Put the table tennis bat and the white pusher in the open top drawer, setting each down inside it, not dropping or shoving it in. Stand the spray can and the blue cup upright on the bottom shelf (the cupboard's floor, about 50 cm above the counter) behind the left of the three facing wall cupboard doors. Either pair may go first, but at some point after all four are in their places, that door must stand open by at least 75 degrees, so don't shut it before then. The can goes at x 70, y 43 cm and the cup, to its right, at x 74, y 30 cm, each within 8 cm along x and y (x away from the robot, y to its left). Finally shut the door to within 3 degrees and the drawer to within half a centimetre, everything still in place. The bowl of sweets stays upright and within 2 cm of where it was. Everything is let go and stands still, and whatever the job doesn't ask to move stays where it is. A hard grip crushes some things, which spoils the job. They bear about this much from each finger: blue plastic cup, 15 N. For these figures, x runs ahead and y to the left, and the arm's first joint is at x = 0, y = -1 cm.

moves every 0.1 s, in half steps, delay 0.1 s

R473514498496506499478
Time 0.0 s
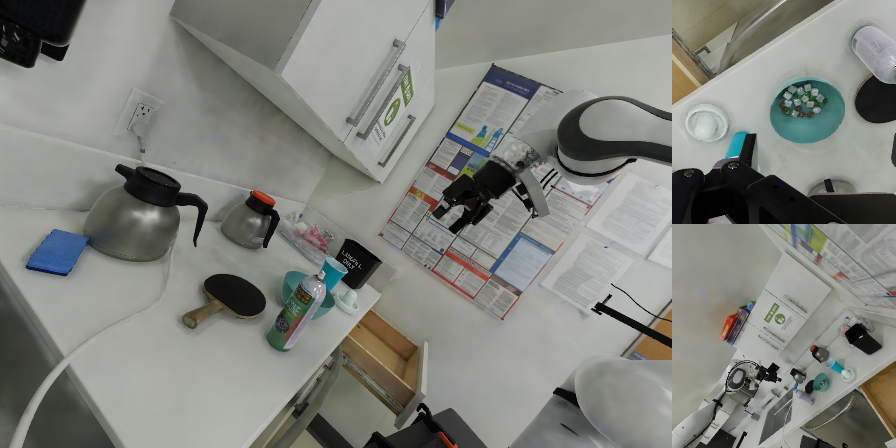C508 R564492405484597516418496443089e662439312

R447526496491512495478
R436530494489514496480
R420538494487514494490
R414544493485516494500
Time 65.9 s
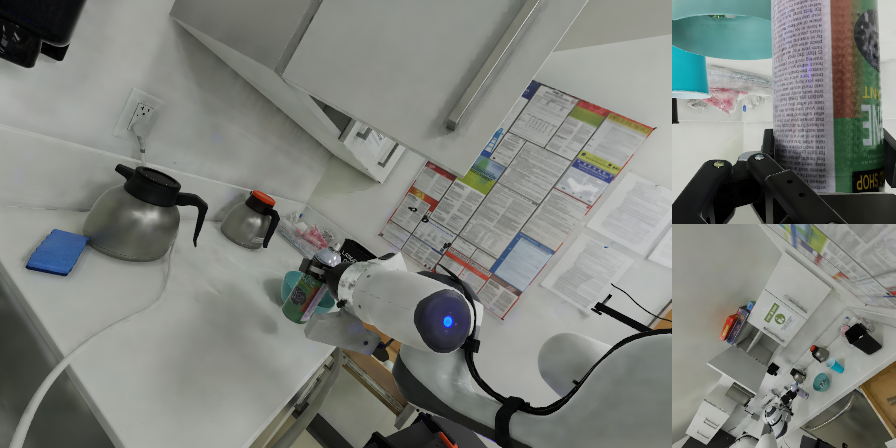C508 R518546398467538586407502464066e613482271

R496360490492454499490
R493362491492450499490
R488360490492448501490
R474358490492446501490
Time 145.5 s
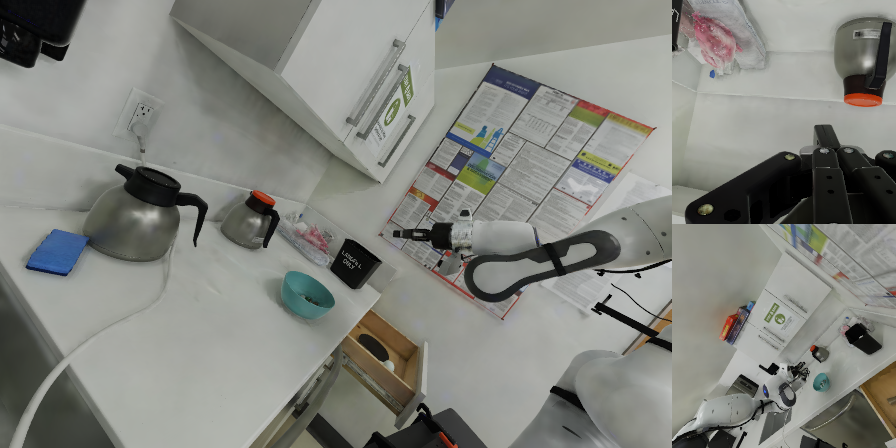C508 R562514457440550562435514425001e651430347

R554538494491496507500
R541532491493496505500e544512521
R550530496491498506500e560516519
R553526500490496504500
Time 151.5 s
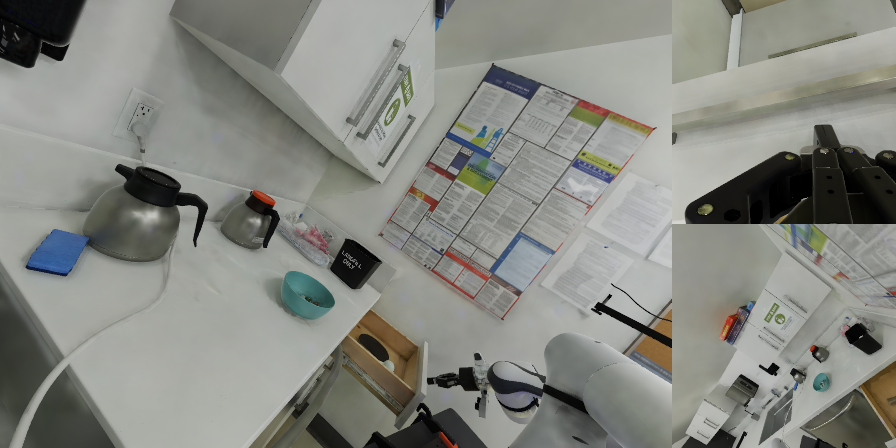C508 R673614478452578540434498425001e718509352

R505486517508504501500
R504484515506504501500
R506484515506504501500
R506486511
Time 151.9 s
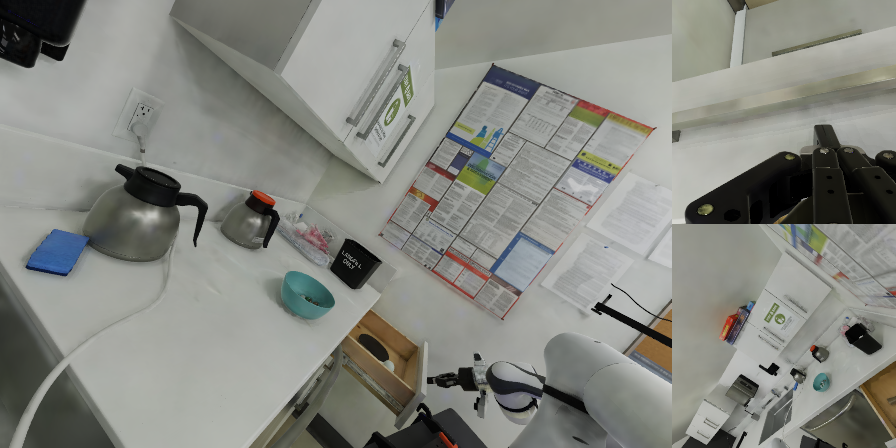C508 R673614479452577542433499426001e718509352

R503488508
R501492504
R500494502
R500496500
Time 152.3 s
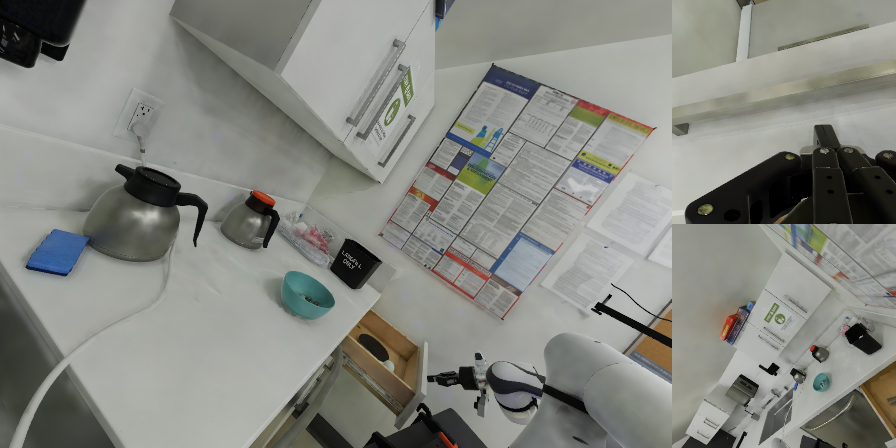C508 R674613480453576544432500426001e718509352

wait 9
R486500502498500498500
R475502506497502496500
R461502510
R452502514
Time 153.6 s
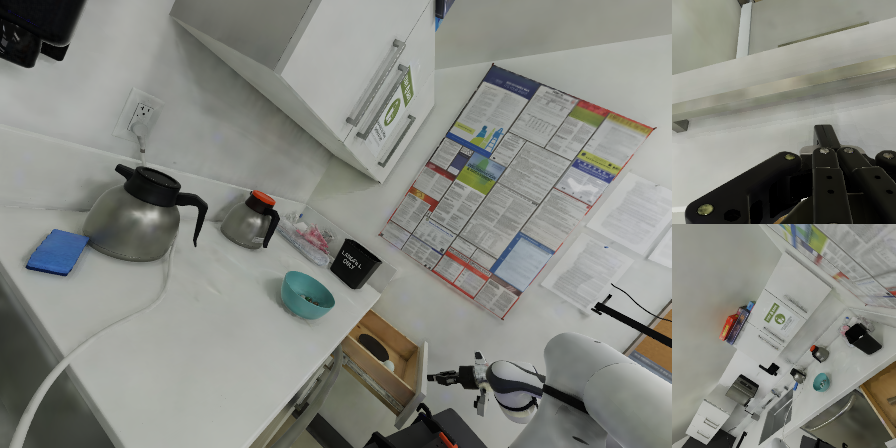C508 R673612481452576544432500426001e718509353

R448504516497502494500
R444504519497502494500
R428506532497500494500
R414508544
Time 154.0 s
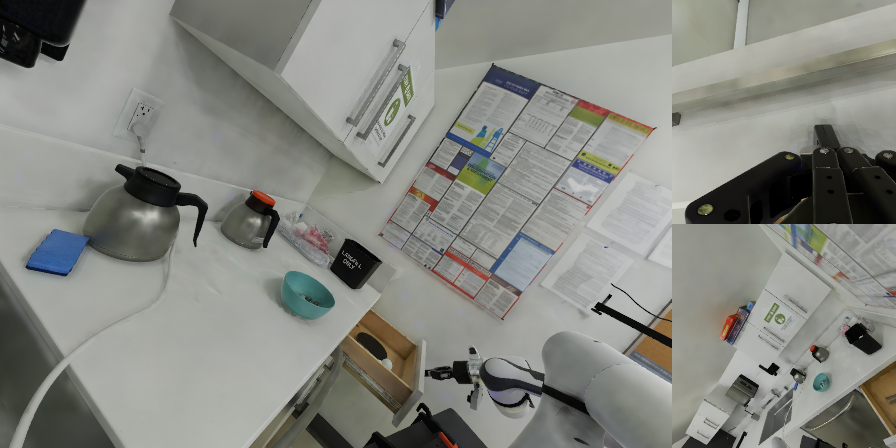C508 R666612483453576544432500427001e717507360

R401508550
R395506553501500496500
R416506544
R419506541
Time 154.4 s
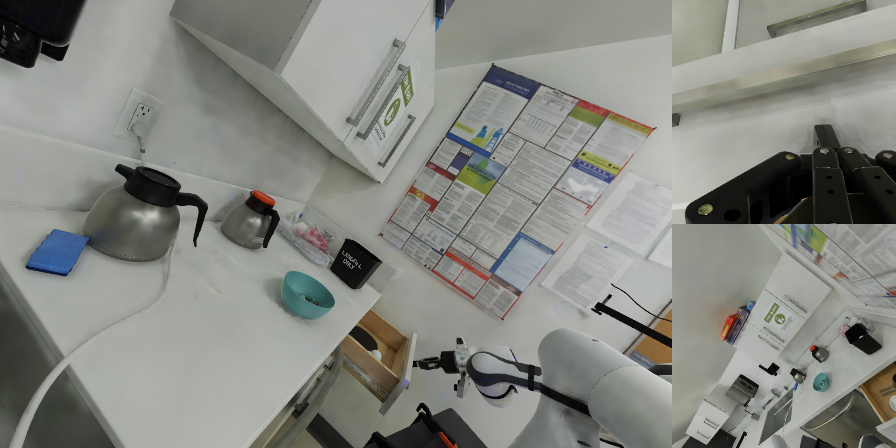C508 R653612489452576544432500427001e714505370

R421506541
R440504532
R431504535
R423502538
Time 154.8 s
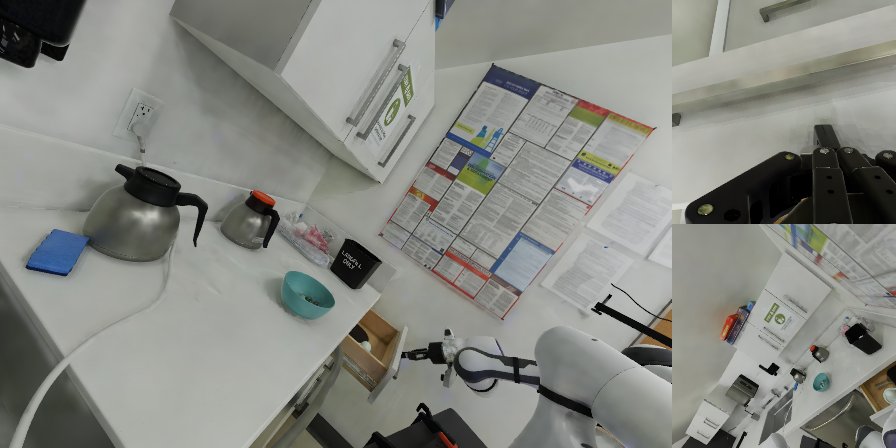C508 R645613493453576544432500427001e710504379

R435502535
R423502538
R415500542
R431500535
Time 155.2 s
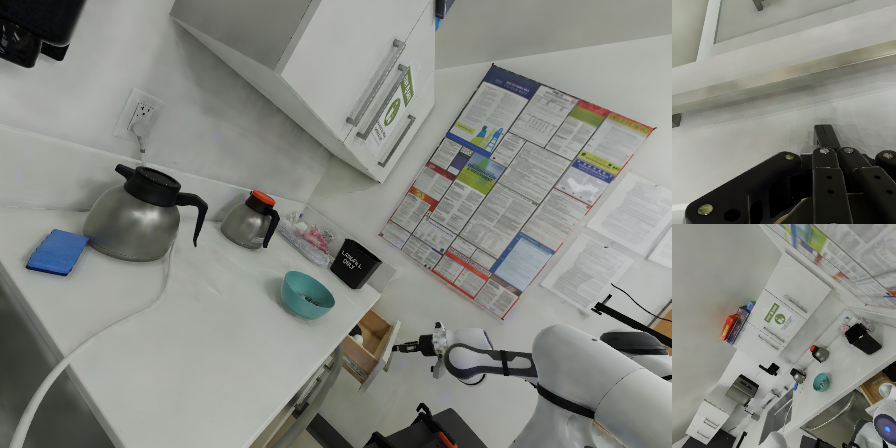C508 R635613497453577544432500427001e705502388

R423500538
R417500541
R431500535e445492561
R423498538e437494565
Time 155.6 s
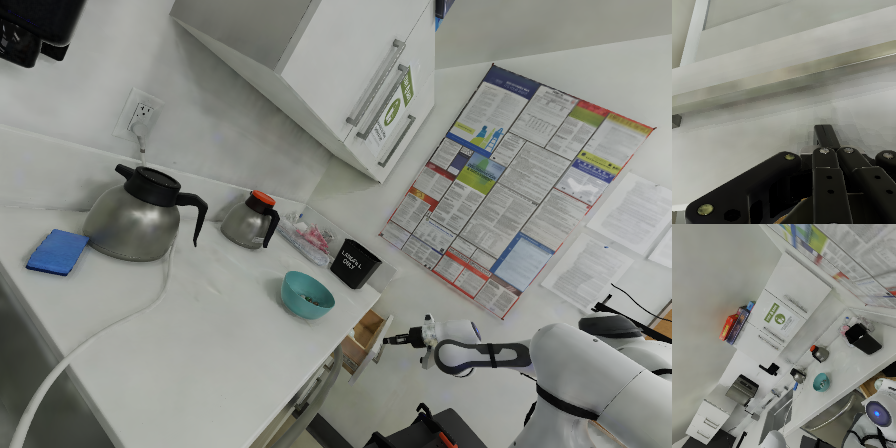C508 R625613501453577543432500427001e698500397

R415498542
R429498536
R423498538
R423498538504500499500
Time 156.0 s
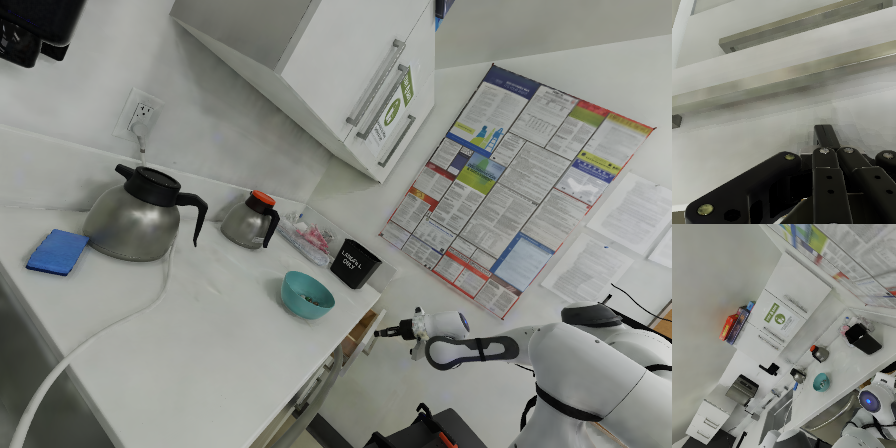C508 R616613505454577543432500427001e691500404

R436498532
R440498530
R446498527
R453496526
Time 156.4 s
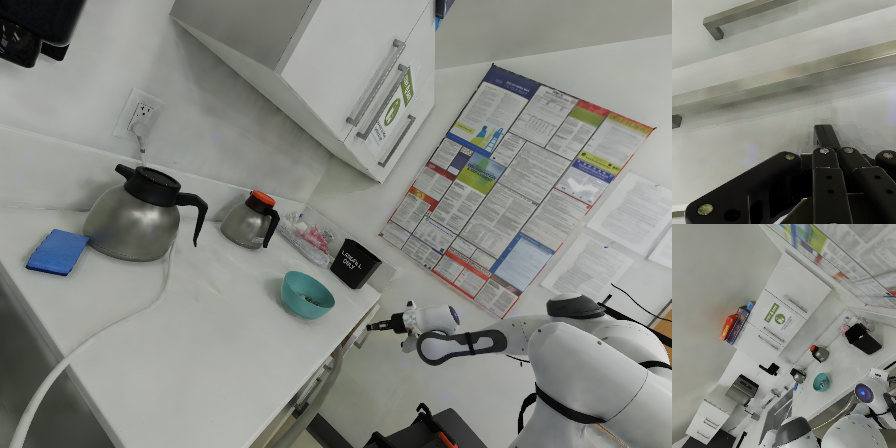C508 R607613509454577543431500427001e684500410

R457498523
R461498520
R467498519
R469500519504498501500
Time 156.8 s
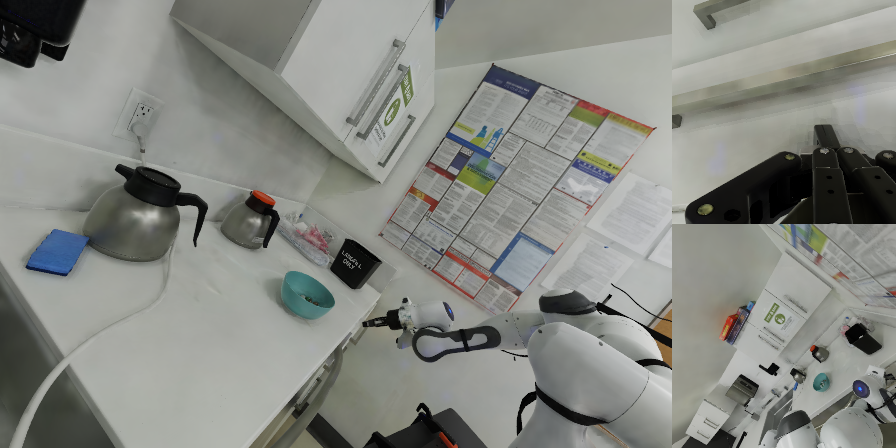C508 R603613511454577543431500427001e681500412

R470500517
R470500513e478508514
R465500510502498502500
R465500508
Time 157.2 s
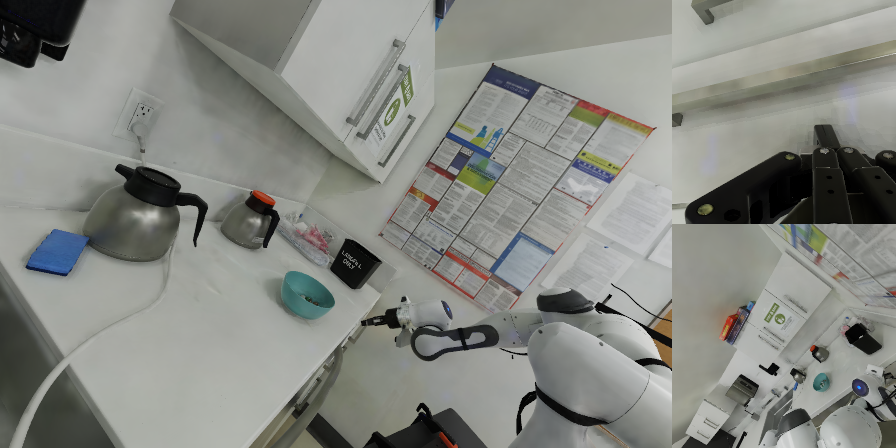C508 R602612512454577544432500427001e680500412

R467500507
R469502507
R473502506
R473502506
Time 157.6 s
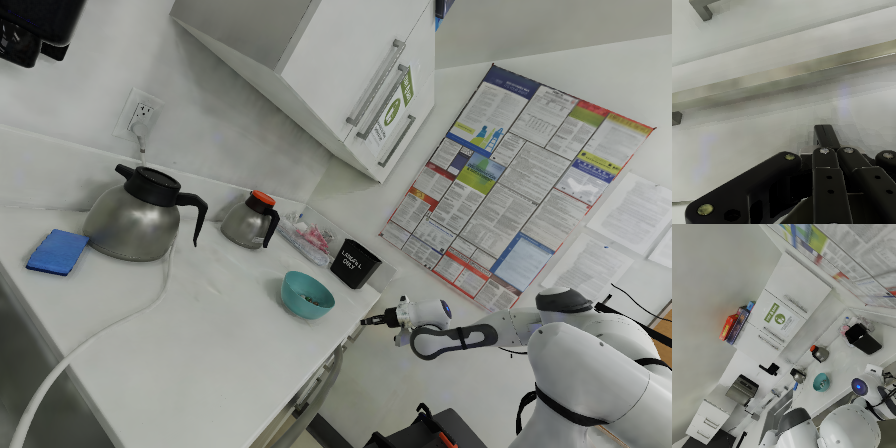C508 R601612512454577544432501427001e679500413

R475502506
R475502506
R478502503
R478500503
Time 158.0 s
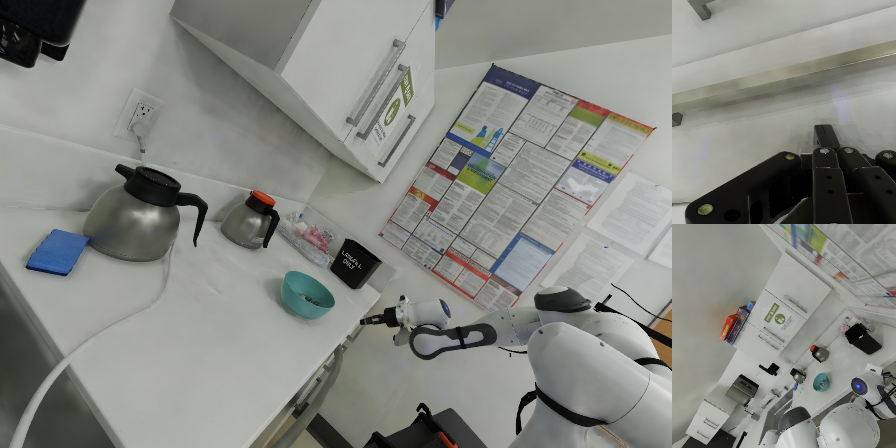C508 R601612512454577544432501427001e679500413

R478500503
R497492482500498502540
R514486461500498502540
R537462438500496502540
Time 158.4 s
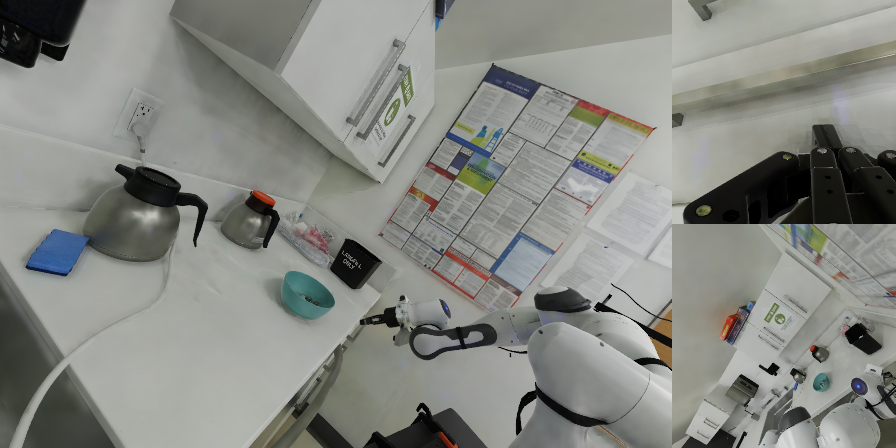C508 R601612512454577544432501427008e679500413

R556440416502494502540
R576416407498496498540
R592400404497498492540e587392395
R586390414497498492540
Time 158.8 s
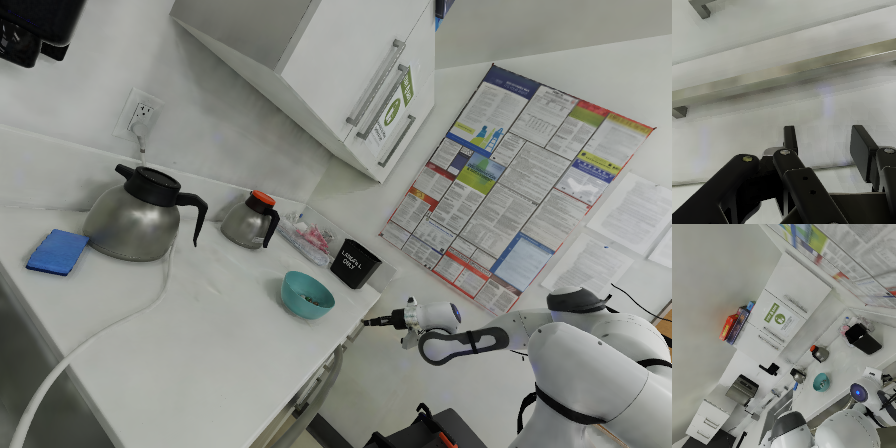C508 R606605506451575545432500426046e684494408

R573394422495498493538
R548430434495498493529
R526466445493496493519
R511494456493496493510
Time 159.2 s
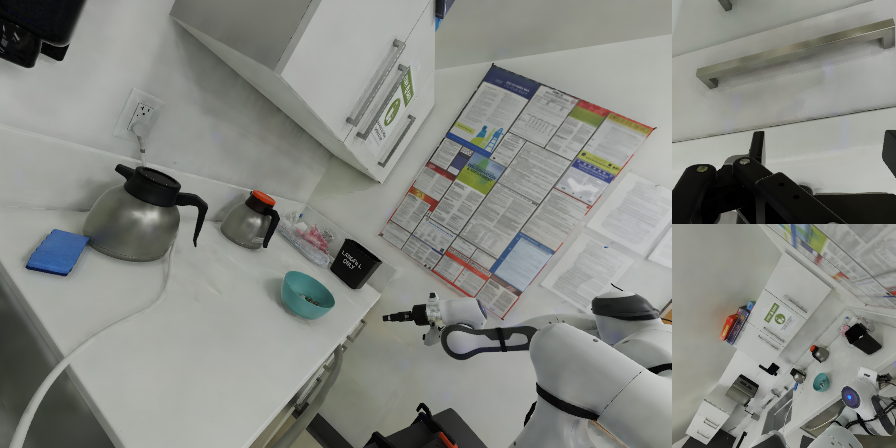C508 R615590500452574547431501427084e695485395

R505504467493496493500
R506506475493496495500
R511506478495498495500
R511502482497498494500e500482490
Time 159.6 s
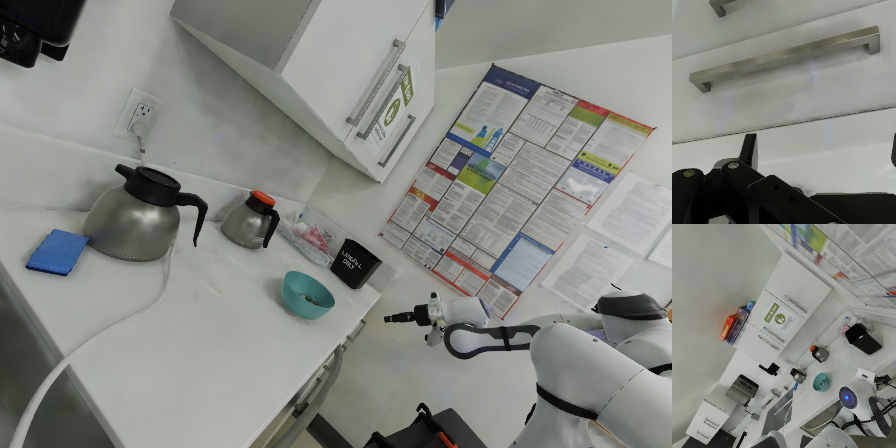C508 R615590497452576544432500426089e695483394

R512498486
R509498491
R506498497
hold
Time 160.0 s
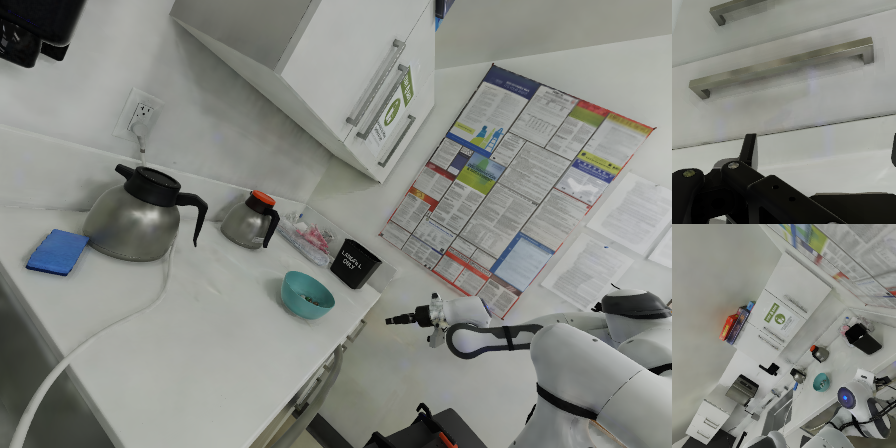C508 R617590495453577544433501426089e696481393

hold
R496502503
R496502503
R496502503
R496502503
R496502503
R496502503
R496502503
R496502503
R496502503
R496502503
R499502504
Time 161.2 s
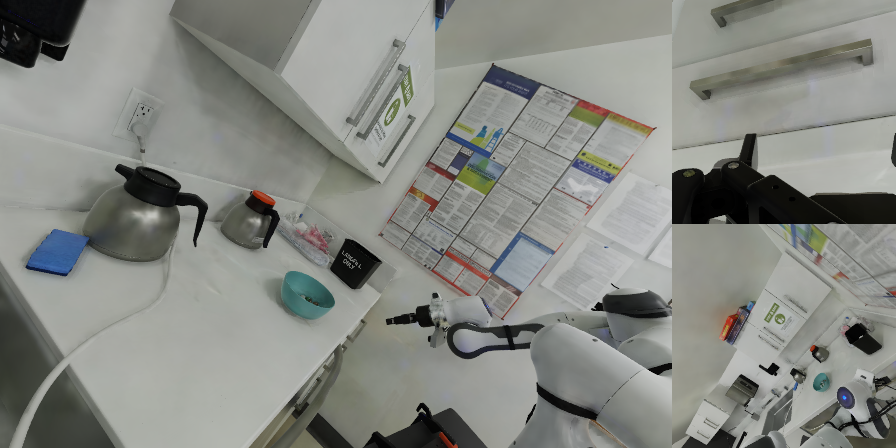C508 R616590495453577543433501426089e695481392

hold
R501502504
R501500504
R503500504
R503500506
R503500504
R501500504
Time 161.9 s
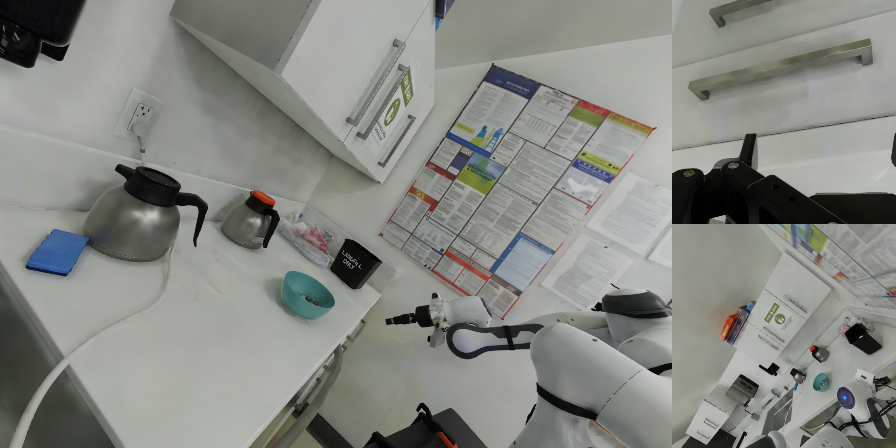C508 R616590495453577543433501426089e695481393

hold
hold
hold
hold
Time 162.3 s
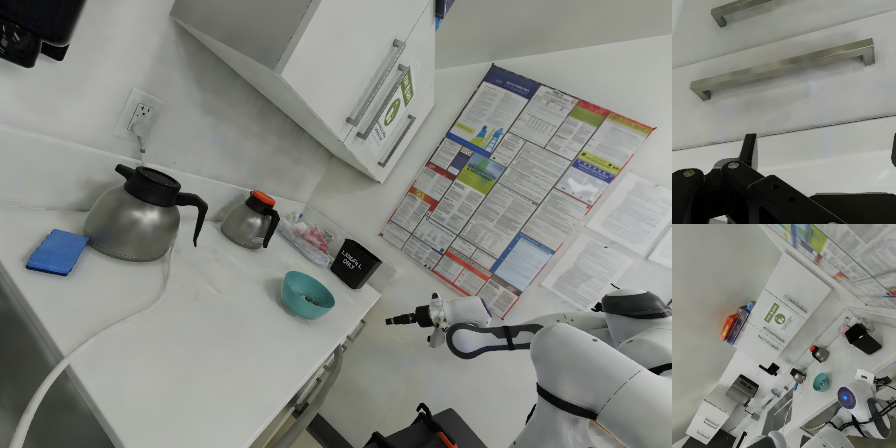C508 R616590496453577544432501426089e695481393

hold
hold
hold
hold
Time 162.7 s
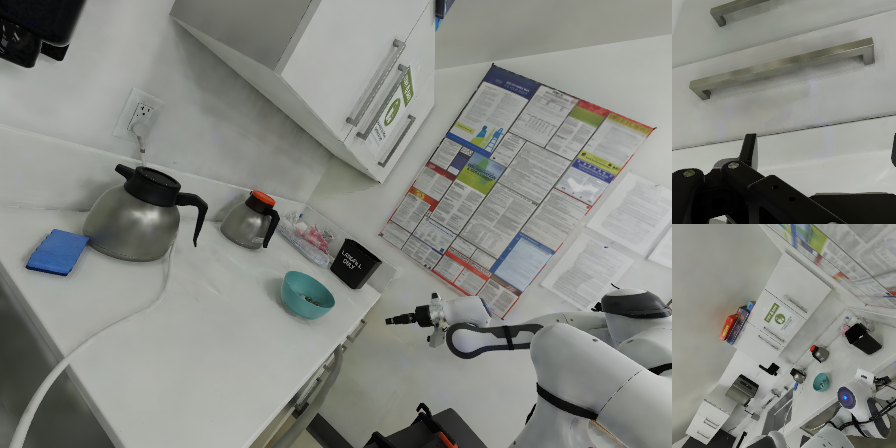C508 R616590496453577544433501426089e695481393

hold
hold
hold
hold
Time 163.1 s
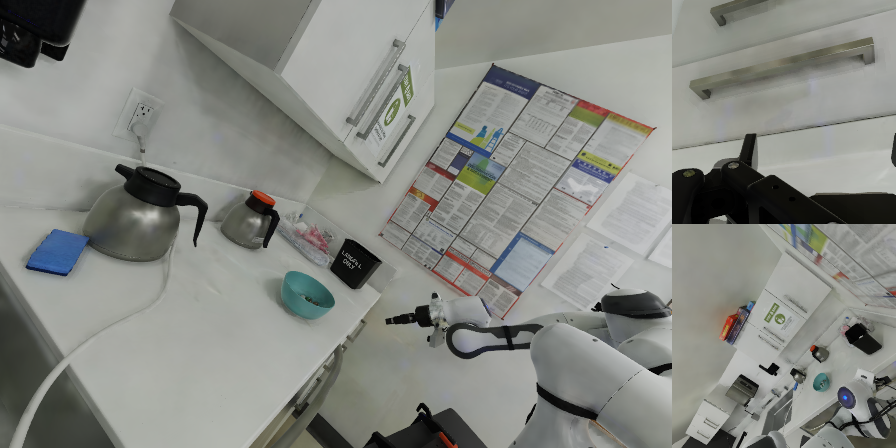C508 R616590496453577544433501426089e695481393

done
